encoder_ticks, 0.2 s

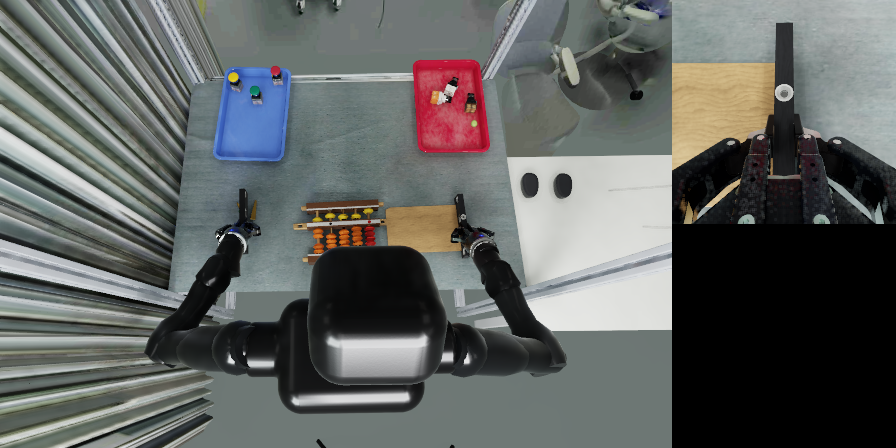R joints 7 -47 20 -97 37 14 31, 372 -379 38, 65 3 -76, 5 -100 0, 19. L joints 0 43 -26 -109 -45 35 -43, 372 330 77, 64 7 -77, -9 100 1, 19. Camera 8 14 1247, 30 2 -96, 1 -100 -2
2126,1513,2277,943,2473,2211,2397,19,2043,2540,1751,804,1535,2450,1554,19

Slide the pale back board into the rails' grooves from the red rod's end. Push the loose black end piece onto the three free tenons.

2126,1519,2282,929,2479,2223,2402,0,2050,2520,1710,752,1485,2504,1531,0
